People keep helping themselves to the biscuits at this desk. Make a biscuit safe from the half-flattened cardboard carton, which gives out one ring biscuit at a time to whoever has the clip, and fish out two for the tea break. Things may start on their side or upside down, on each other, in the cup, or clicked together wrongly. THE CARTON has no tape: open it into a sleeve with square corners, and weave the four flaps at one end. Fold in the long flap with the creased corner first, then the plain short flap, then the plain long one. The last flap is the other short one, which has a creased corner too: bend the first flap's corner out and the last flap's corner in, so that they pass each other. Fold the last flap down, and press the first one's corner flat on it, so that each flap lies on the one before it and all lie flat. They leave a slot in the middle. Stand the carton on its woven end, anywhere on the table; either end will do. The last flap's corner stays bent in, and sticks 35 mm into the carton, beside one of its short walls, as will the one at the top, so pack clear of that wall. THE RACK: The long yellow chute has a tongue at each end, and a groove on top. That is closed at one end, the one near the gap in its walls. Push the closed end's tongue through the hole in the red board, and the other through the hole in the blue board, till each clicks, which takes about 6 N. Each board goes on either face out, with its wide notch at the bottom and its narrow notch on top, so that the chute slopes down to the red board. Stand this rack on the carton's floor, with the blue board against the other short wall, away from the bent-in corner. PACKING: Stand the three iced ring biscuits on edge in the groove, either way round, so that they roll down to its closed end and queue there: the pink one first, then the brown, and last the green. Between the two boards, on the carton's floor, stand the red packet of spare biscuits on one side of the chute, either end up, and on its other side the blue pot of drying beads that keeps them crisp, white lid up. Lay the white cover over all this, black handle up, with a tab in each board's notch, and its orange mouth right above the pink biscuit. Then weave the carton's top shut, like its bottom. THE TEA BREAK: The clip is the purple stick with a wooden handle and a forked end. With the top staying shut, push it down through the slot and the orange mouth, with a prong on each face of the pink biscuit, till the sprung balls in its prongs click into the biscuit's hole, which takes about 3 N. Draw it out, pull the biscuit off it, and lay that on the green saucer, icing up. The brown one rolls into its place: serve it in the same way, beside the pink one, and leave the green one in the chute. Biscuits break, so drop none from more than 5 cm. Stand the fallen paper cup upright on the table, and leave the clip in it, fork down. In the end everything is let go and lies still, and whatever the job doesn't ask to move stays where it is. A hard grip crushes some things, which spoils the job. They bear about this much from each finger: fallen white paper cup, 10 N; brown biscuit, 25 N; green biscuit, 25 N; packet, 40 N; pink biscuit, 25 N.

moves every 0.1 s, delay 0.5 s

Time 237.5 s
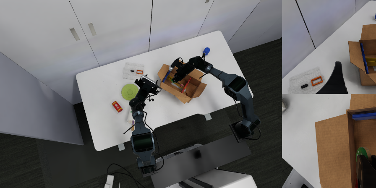C574 R554822367465593488552530580009 L513789357533547582590512457061

R500530502502500497500 L468521504494487499500
R498521501 L468523501493486499500
R497511501 L467525500492485499500
R498507500 L471522499493487500500
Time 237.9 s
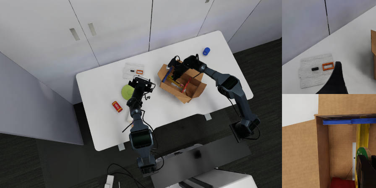C574 R556831376476597497550515585009 L502796359519552583596507473061

R498507499 L470524497492486499500
R498507499 L469526494491486499500
R498507499 L473523495492488499500
R499506499 L473525492491487498500
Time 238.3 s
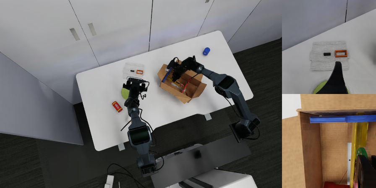C574 R556837376478598498551513585009 L493802359508558581599504487061

R500505499 L473527489491486498500
R501503499 L476523490492488498500
L476525487491488498500
L476527485490487497500
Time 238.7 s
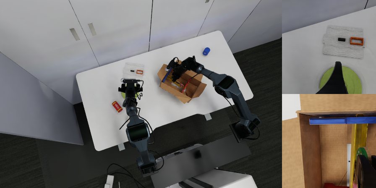C574 R556838377478598498550513585009 L483810357496566575600502503061

L480524487491489497500
L481525484490488496500
L481527482489487496500
L484523484491488496500
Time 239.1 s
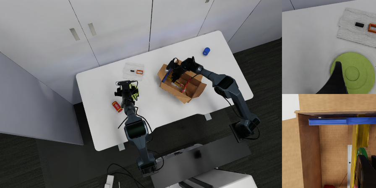C574 R556839376479598499551512585009 L474819352487574566598501519061

L485525481490487495500
L485527478489486494500
L488522482491489495500
L490522480491490495500
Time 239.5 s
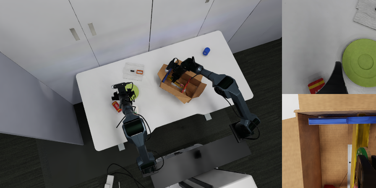C574 R556839376479598499551512585009 L468827346481582555594500533061

L492521481491491495500
L493521481491491495500
L495515487493494497500
L497512489494496497500
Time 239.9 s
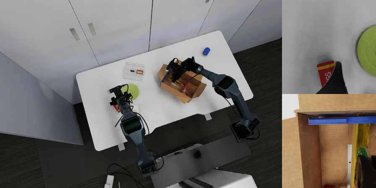C574 R556839376479598499551512585009 L463835339479588542588499548061

L498511491495496498500
L498511491495496497500
L499510491496496498500
L498509492496497498500
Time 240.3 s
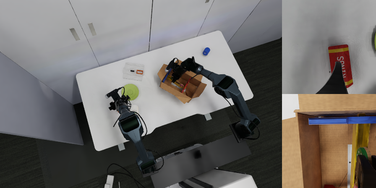C574 R556839376479598499551512585009 L461841333480592532583498556061

L499508493497497498500
L499509493496498498500
L499508493496497498500
L499507495497498499500
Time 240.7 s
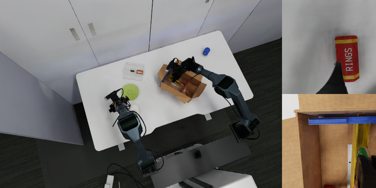C574 R556839376479598499551512585009 L461844330481595526580499560061

L499505498
L499503500
L499502500
L499502500
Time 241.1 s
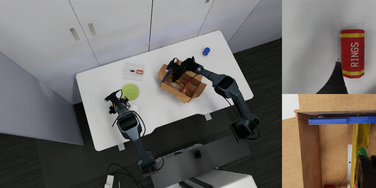C574 R556839376479598499551512585009 L461846327483596522577499564061

L499502500
L499502500
hold
hold
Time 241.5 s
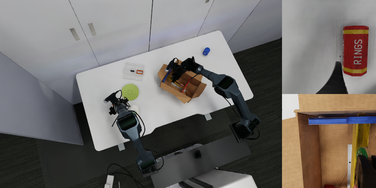C574 R556839376479598499551512585009 L461846326483596521576499565061

hold
hold
R498505501501499500500
R497509502
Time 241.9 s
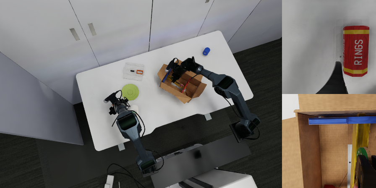C574 R556839376479598499551512585009 L460847326483596520576500565061

R497512502
R498512502
R500507505501500499500
R502505507
R503504507
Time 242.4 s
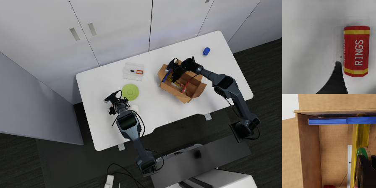C574 R556840376479598499551512585009 L460847326483596520576500565061

R504503506
R503502505
R503501504
R501502502502500498500
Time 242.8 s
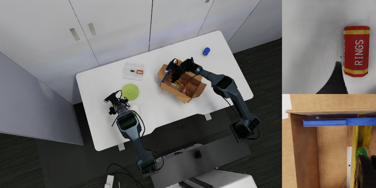C574 R556843377479598500550511586009 L460847326483596520576500565061

R500503501505501497500
R499504500506501497500
R498506500507501496500
R497504500508501496500
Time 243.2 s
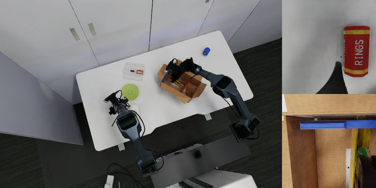C574 R556843378479598500550511586009 L460847326483596520576500565061

R496502501507501497500
R497501501504501499500
R497500502
R498500502
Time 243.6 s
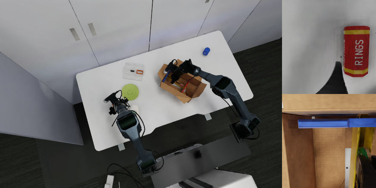C574 R556845377483598504551506586009 L460847326483596520576500565061

R498501502
R498500502
R498500502
R498500501
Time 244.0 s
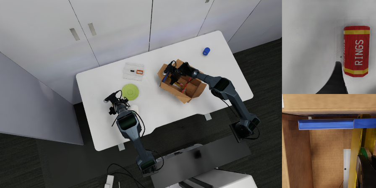C574 R556846377487599509552499586009 L460847326483596520576500565061

hold
hold
hold
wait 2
R500501500500500500512
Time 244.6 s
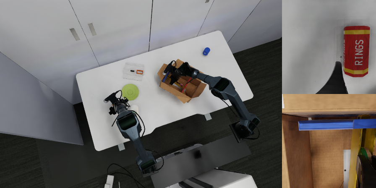C574 R555846377486598510552499585009 L460847326483596520576500565061

R500501500500500500512
R500500499500500500507
R502501499
R502501499
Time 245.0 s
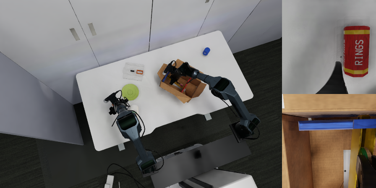C574 R555846378486598510552499585009 L460847326483596520576500565061

hold
hold
hold
hold
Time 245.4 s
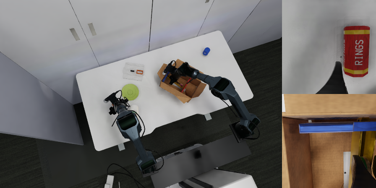C574 R555846378485598511552498585020 L460847326483596520576500565061

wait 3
R503487498 L498511503
R504477497 L497520506500501500500
R505471497 L496523507
R502476499 L497515507
R501486500 L497512507
R501495500 L497511508
R501497499 L497509507
